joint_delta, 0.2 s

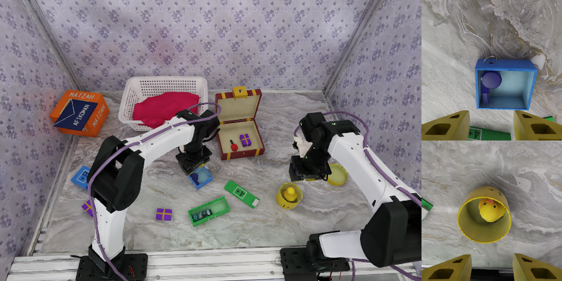R joints 6 78 63 -75 -1 3, 217 -281 143, 0 0 -100, 3 -100 0, 31. L joints -41 116 93 -67 1 -75, 293 58 86, -1 -1 -100, 59 -81 0, 33. Camera -122 35 848, 57 -4 -82, -4 -100 2

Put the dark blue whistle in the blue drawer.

R500500500500500500499 L500490550439497500499
